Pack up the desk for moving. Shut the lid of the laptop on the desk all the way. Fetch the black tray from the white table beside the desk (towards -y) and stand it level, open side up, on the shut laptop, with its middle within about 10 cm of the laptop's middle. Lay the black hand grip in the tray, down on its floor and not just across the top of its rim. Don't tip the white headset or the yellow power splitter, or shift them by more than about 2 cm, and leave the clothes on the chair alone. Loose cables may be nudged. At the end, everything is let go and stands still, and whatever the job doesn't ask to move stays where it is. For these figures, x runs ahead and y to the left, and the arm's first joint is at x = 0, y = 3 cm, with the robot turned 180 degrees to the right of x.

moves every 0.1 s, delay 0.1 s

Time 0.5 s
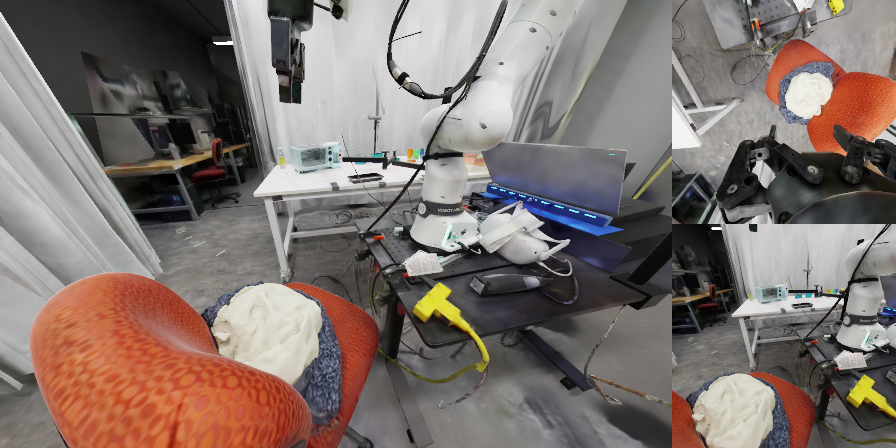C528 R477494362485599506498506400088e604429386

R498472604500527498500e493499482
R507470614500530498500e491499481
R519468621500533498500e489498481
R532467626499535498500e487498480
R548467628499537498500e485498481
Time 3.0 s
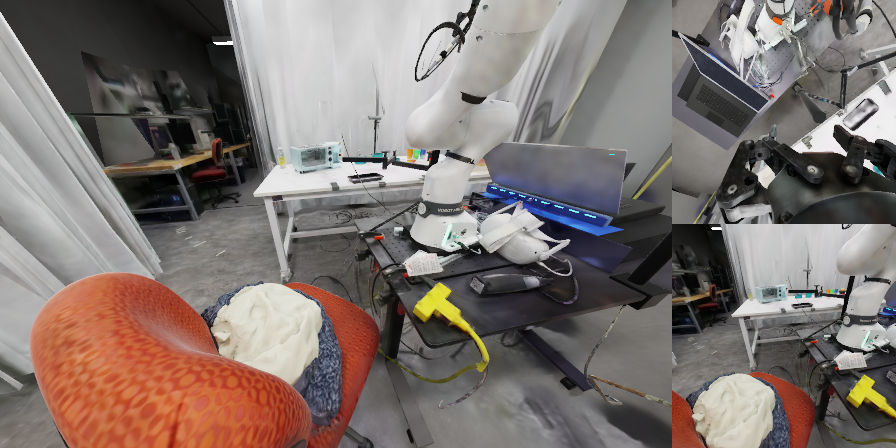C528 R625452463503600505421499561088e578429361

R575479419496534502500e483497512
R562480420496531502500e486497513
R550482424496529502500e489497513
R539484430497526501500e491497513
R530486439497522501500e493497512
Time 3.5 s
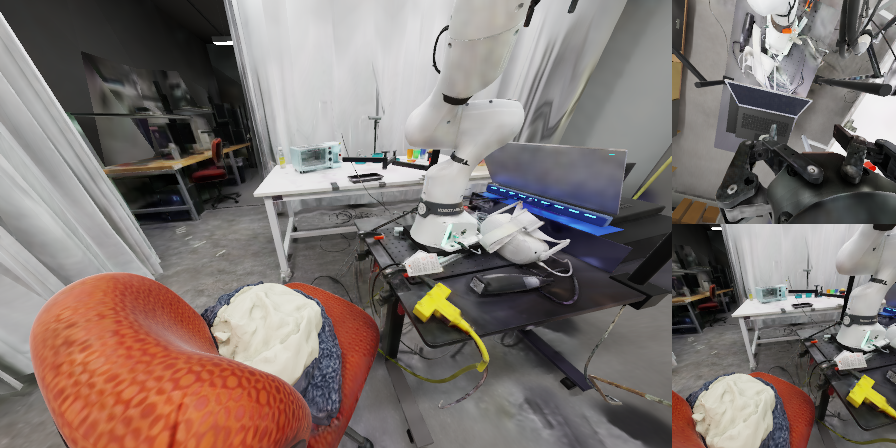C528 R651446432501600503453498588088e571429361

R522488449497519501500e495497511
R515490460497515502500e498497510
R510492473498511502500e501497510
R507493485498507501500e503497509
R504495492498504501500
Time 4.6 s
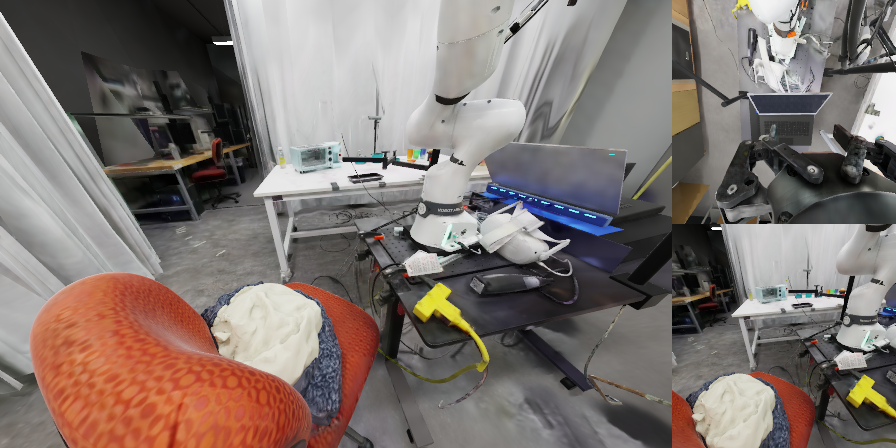C528 R658443415500600501472499596088e568428363

R502498498
hold
hold
hold
hold
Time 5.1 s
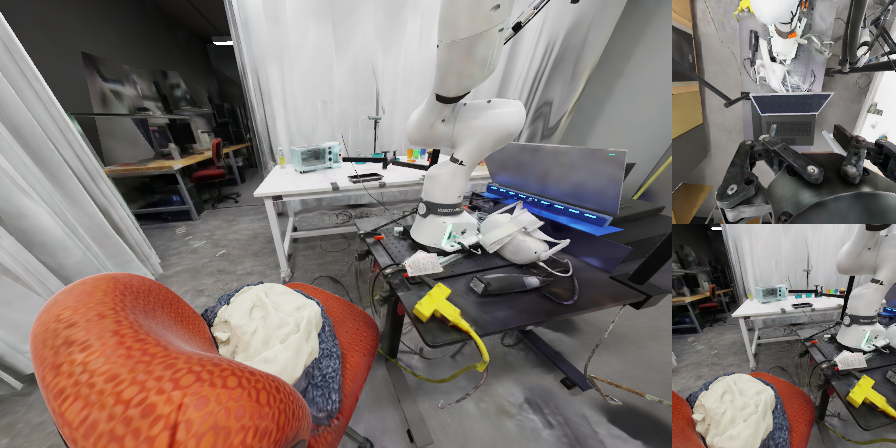C528 R659442414500600500473500596088e569428365

hold
R494515499500500500460
R488529498500499500460
R483542496500499500460
R485537498501499498460
R484541499502499497460
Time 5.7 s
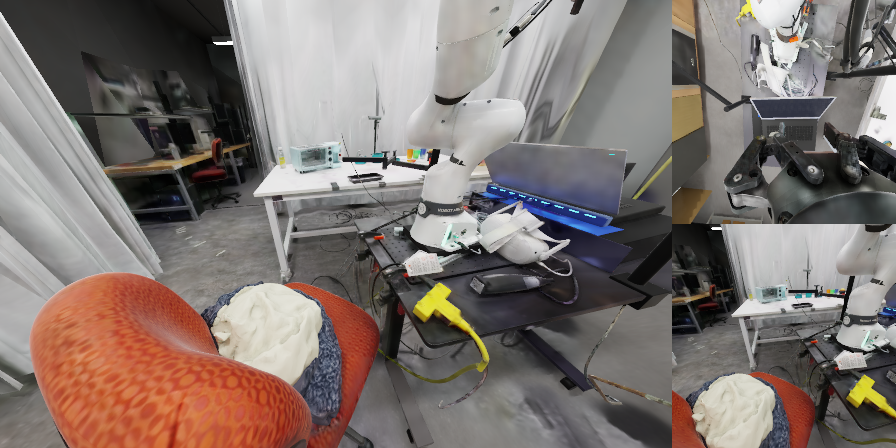C528 R657448413497600498473501596060e567429362

R483544499502499496460
R482550499502499496460
R485542500502500496463
R486544501503500496473
R486547501503499496482
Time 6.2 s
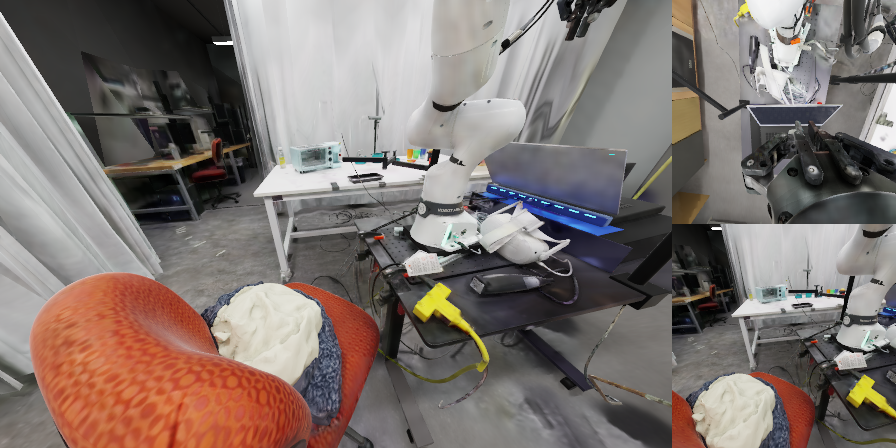C528 R652461412496600498473501596012e561432355

R486552501502499496492
R488543502502499496500
R489544502502499496500
R489546503502500495500
R489552502502500495500
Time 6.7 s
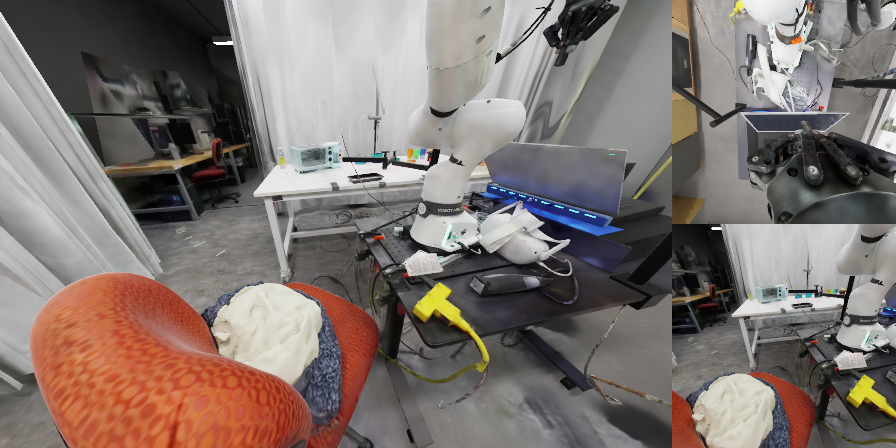C528 R649474411496600498472501596000e555436350

R491543503502500496500
R491545503503499496500
R493547503503499496500
R493553503503499496500
R494543503503500496500
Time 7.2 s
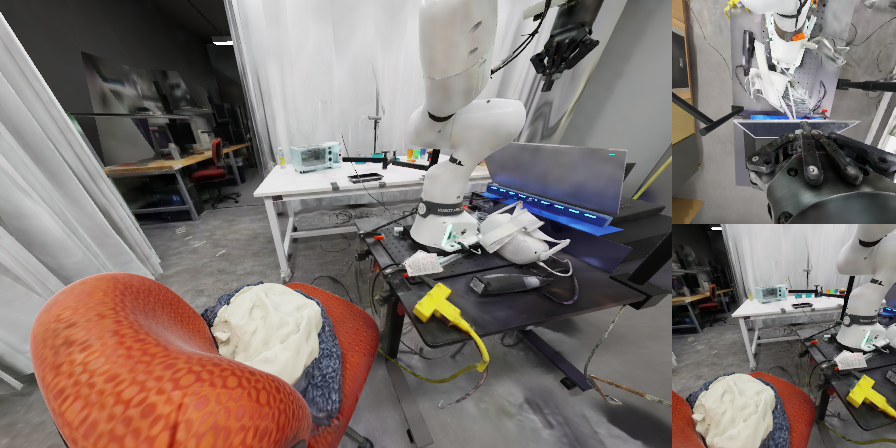C528 R647489410497600498471501596000e551440346

R495545503503500496500
R496547504503500496500
R497553504503499497500
R497544504503499497500
R498545504503500497500
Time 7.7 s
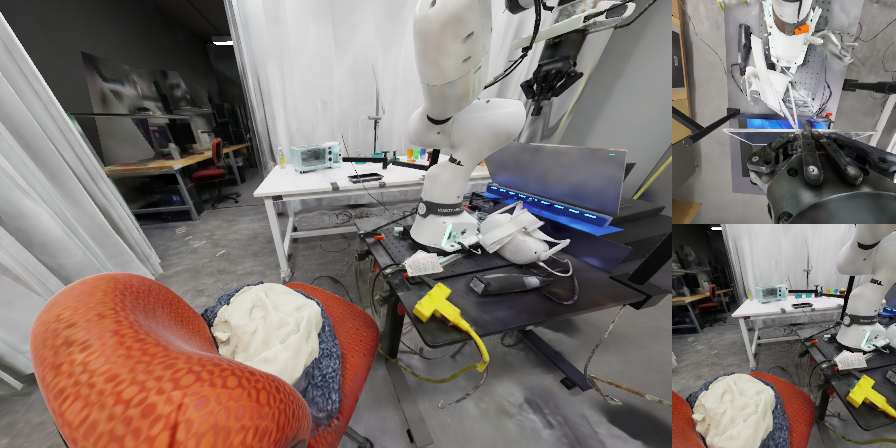C528 R646504410497600497471502596000e548442344

R499547505503500497500
R499552505503500497500
R498543505503500497500
R503543507503500497500
R510544509503500497500e511496499
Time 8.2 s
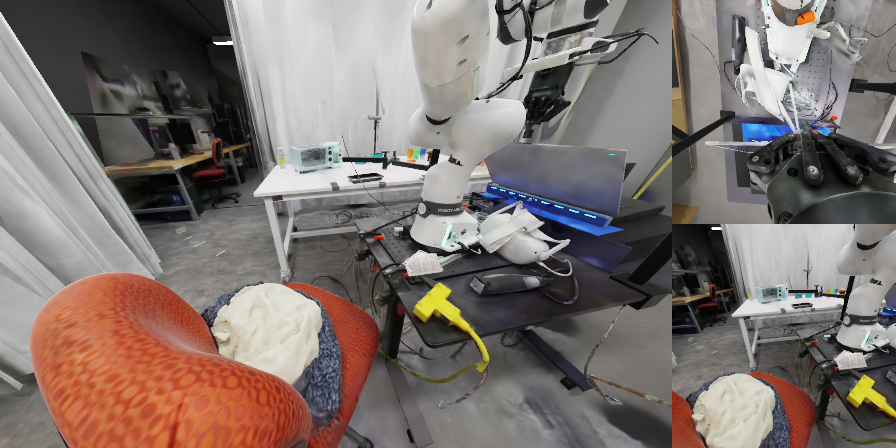C528 R646518410498600498471502596000e549443344

R514548510503500497500e518490504
R523533514
R531515518
R537499521
R543489521
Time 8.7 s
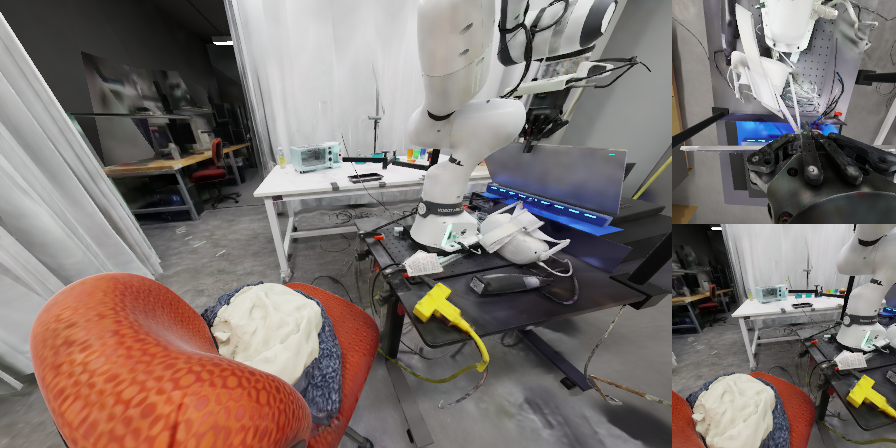C528 R653528411500600500472500596000e554439347

R546484522
R552480524
R543484522
R545487523
R546489523
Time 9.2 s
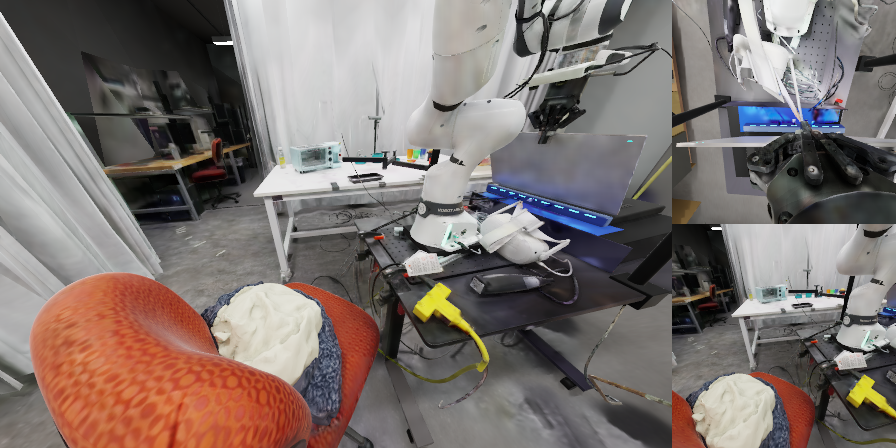C528 R665522415500600498472502596000e565433353

R551488525
R543491522
R545494523
R548497524
R553497526
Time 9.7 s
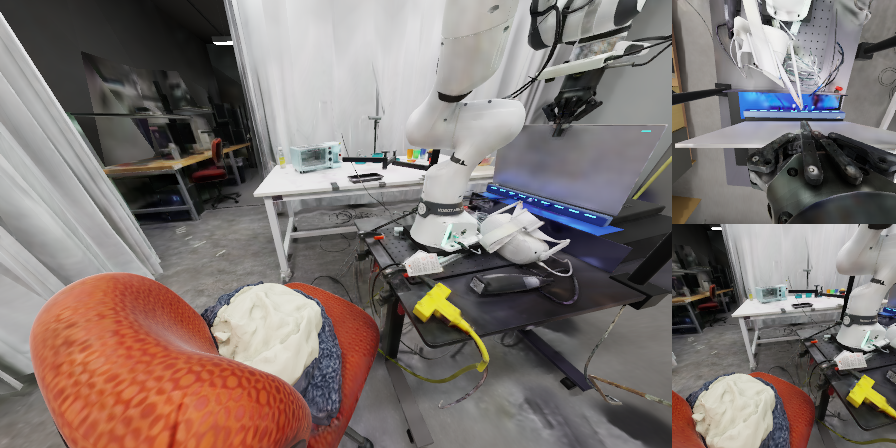C528 R677518418500600498472502596000e574428362

R544499523
R547502524
R550504525502498498500
R556504527503498498500
R547504524502498498500
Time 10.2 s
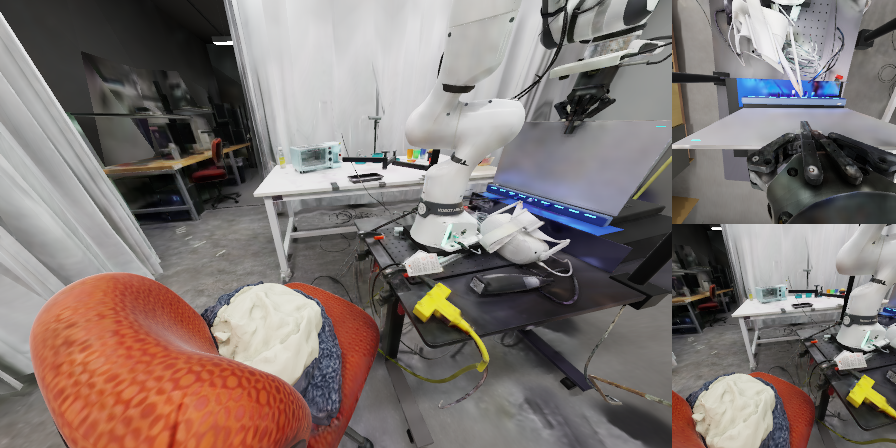C528 R691516423498600498472501596000e585426375

R549507524502499497500
R551510525502499497500
R556511525502499497500
R548509522502498497500
R550513522501498496500
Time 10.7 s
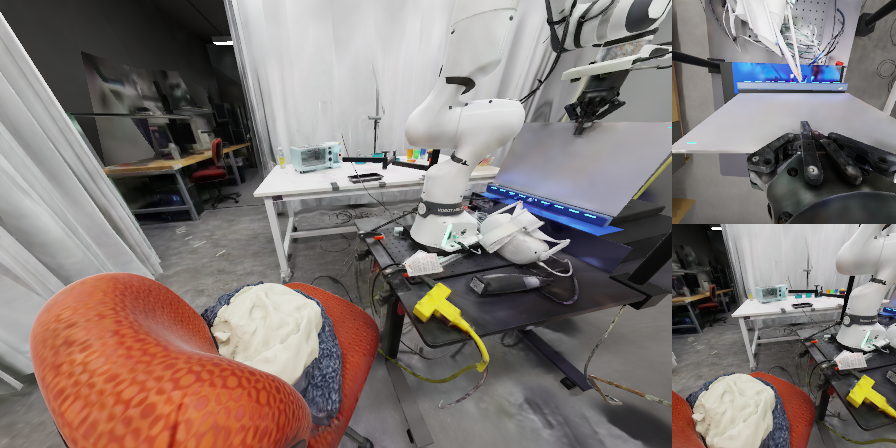C528 R705518428497600499472500596000e595426390

R551517522502498496500
R554520522502499496500
R546517517502499497500
R546522516501499497500
R547525516502499497500
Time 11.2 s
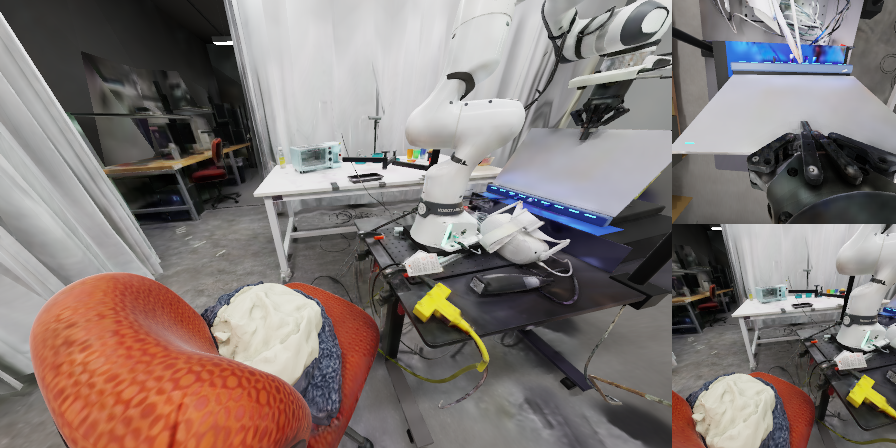C528 R718523433497600498471501596000e605432406

R549529517502499497500
R540524515502499497500
R540528514502500497500
R539532515502500497500
R542536516503500497500
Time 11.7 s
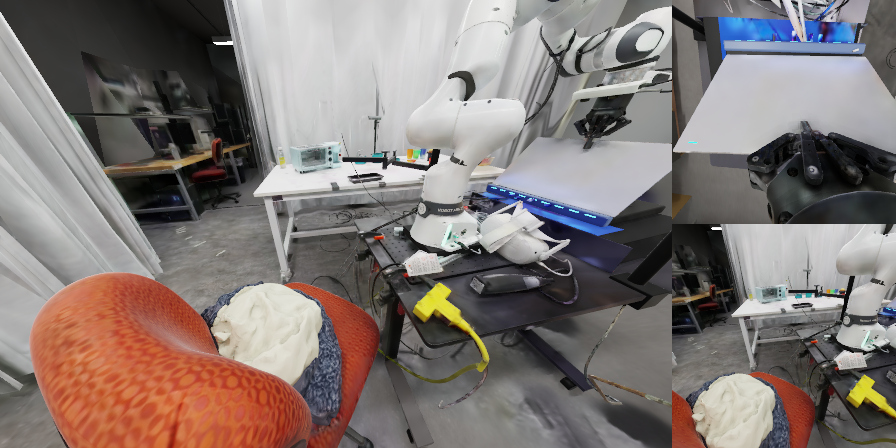C528 R729532436497600497471502596000e615440416

R535530513503499497500
R534533513503499497500
R534536513503500497500
R535540514503500497500
R530533512503500497500
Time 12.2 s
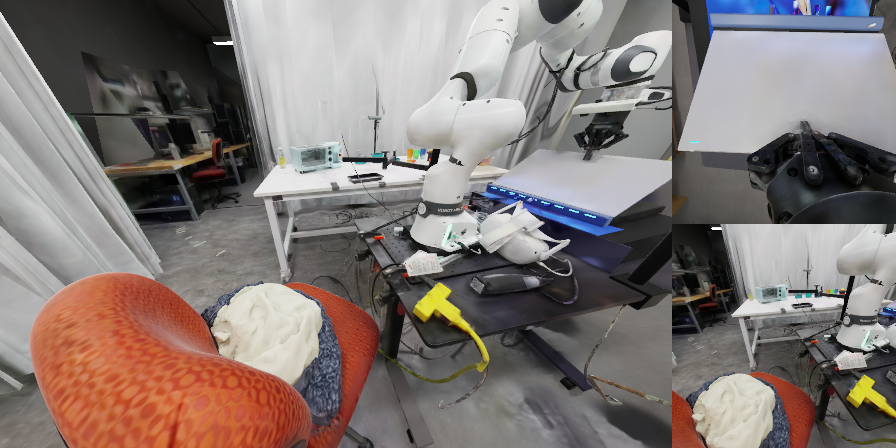C528 R738543439497600497471502596000e624448421

R526537510503500497500
R523540509504500497500
R521542509504500497500
R518535508504500497500
R514533507504500497500e511519509
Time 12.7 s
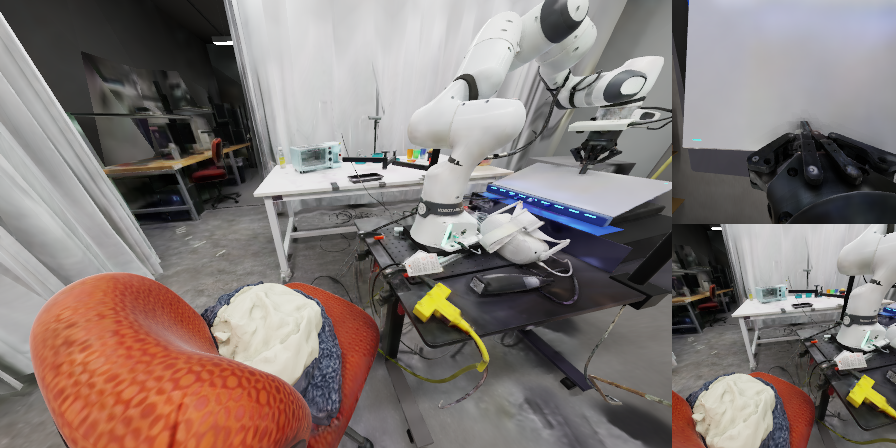C528 R744557441497600496471503596000e631457424

R512528506504500497500e508517509
R510525505504500497500
R509521504503500497500
R509518504502500497500
R508515504502501497500
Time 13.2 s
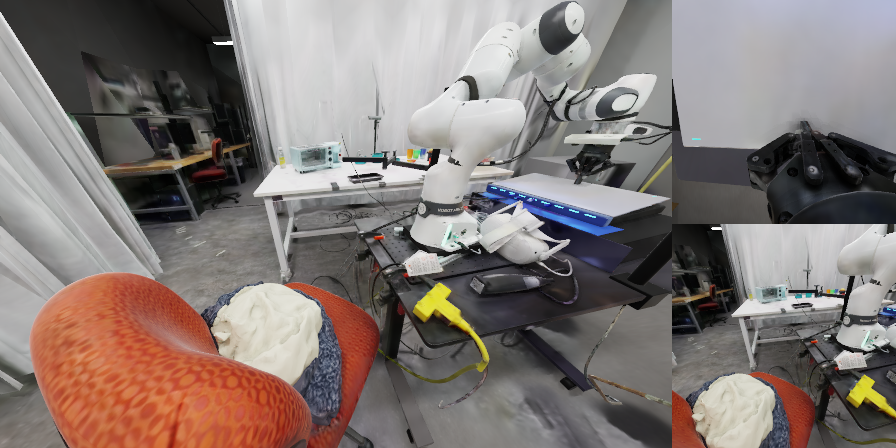C528 R745567441497600498470501595000e634462426

R508513504502501497500
R508512503503501497500
R508512503503501496500
R508512503503501496500
R507510503503501497500e500507507
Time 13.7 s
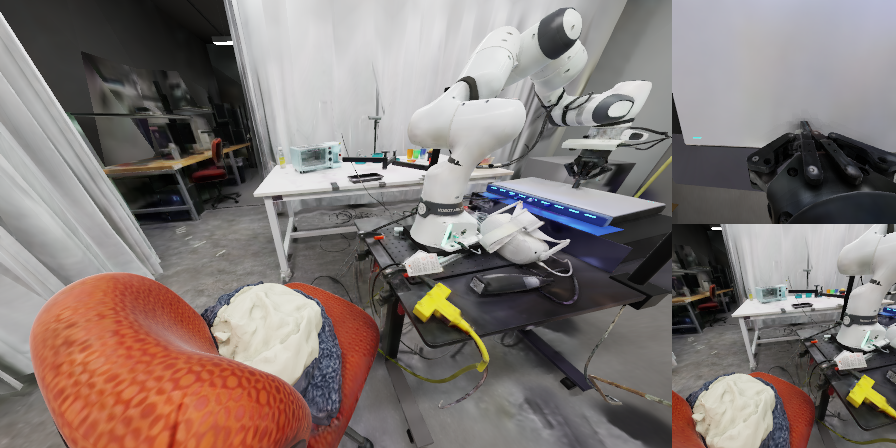C528 R746571442497600497470502595000e635465427

R506509503503500497500e500506506
R505509502502500497500
R504509502
R504509502
R504509502
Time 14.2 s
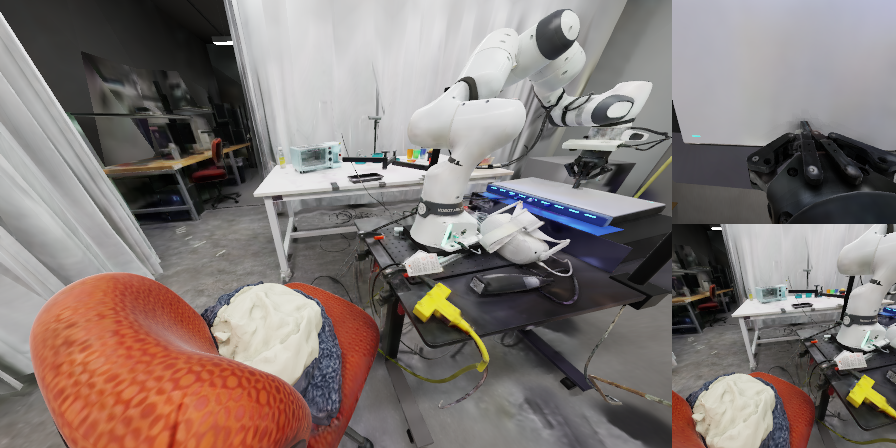C528 R746571442498600498470501595000e635465428

R504509502502501498500
R504509502502501498500
R504509502502501498500
R501486501
R498464501
R493443501502497498540
R485426502503494499540
R477418501503491500540
R471417500503490501539
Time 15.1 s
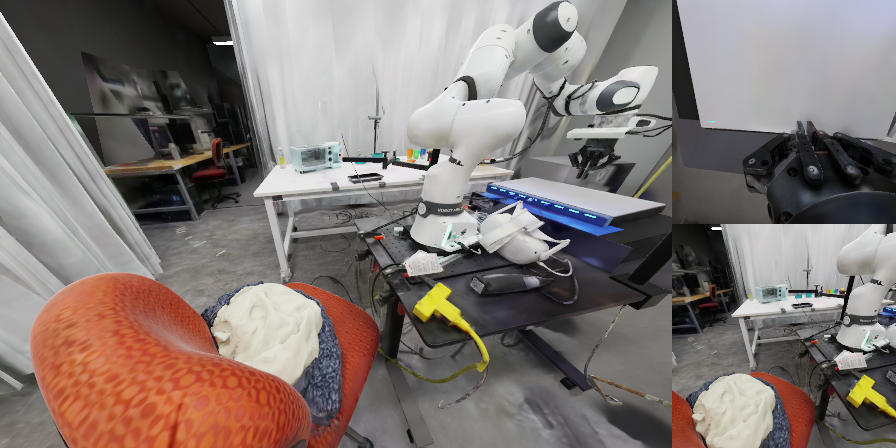C528 R747558443500600497467503594017e631460428

R464421500503489501530
R460427500503489501521
R455431502503489501512
R452434503503489501500
R448437504503489502500
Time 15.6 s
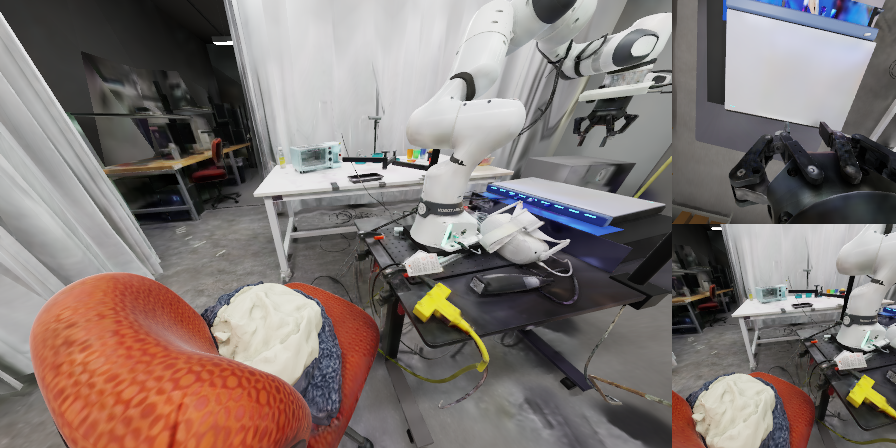C528 R739529444501600497454503589051e621447422

R446438505503488502500
R444441505503488502500
R443443506503488502500
R455462503504492501500
R468481501504495501500e478481470
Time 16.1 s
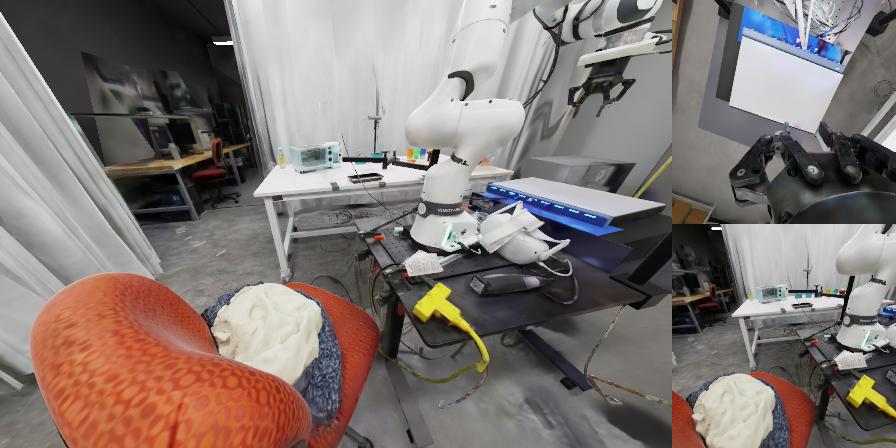C528 R724505447501600497442503582051e609436414

R480497497503498502500
R486505497502500502500
R490506498
R491504499
R493501500
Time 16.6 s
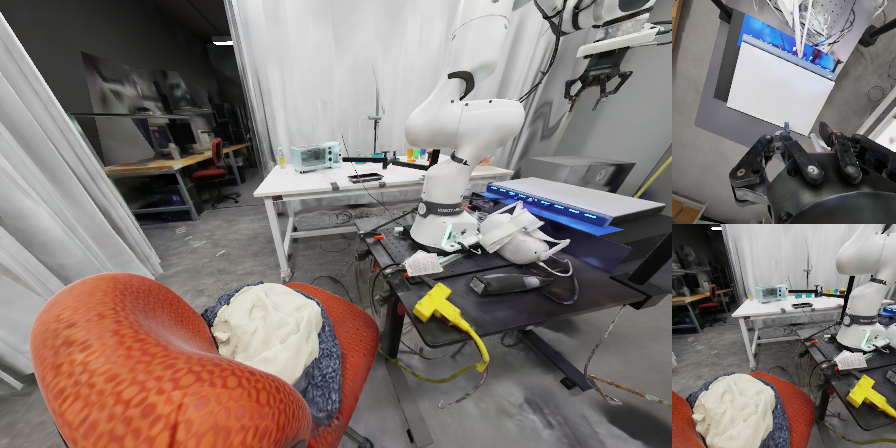C528 R719501447500600498440502580051e605432409

R496499500
R499498500
hold
R503500501
R503502501
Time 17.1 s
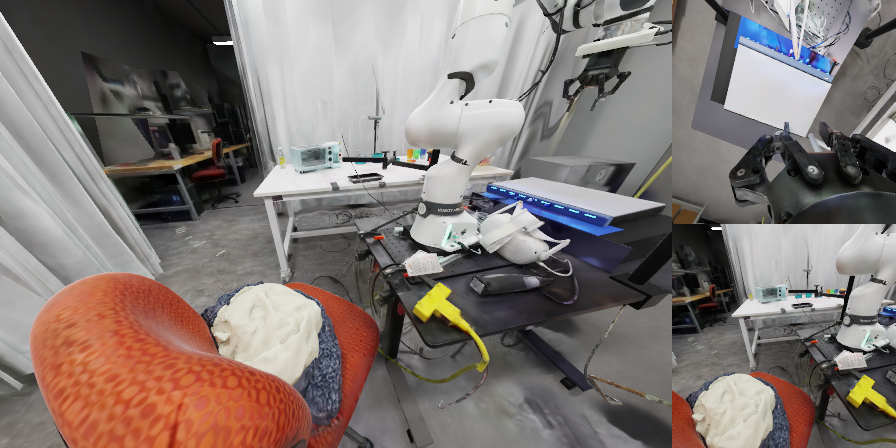C528 R717501447499600500440500580051e604431407

R503502501
R502502501
R502501500
hold
hold
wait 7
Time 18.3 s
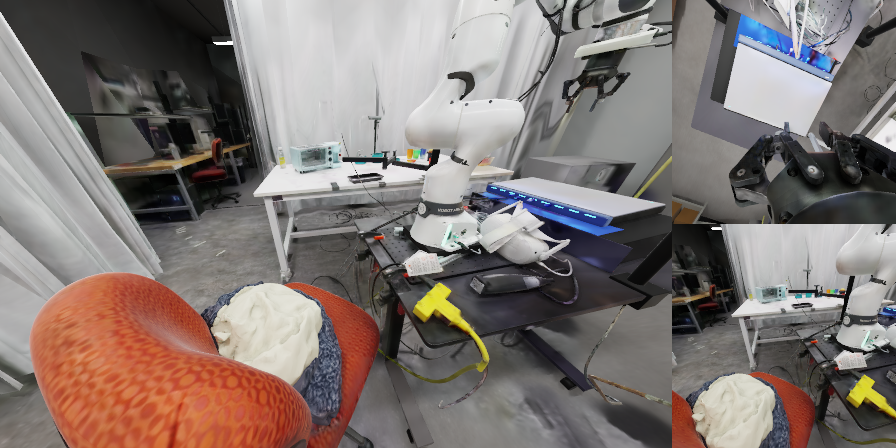C528 R717502447500600500440500580051e604431407

R501499500
R501498500
R501498500
R500498504500498500500e500500502
R498500516500493499500e500502506
R492502535500486499500e500503512
R485505558499477499500e499506520
R477508580498468499500e498509528
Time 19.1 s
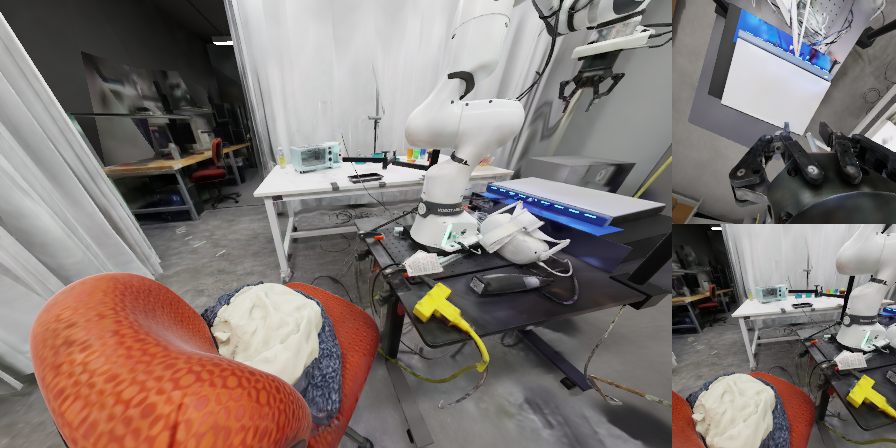C528 R716502452501600499435501576051e603432409

R467511599498461499500e497512535
R456515614498454499500e494515541
R443518625498448499500e490517546
R458513590500462500500e493514534
R447515593500459500500e489515535
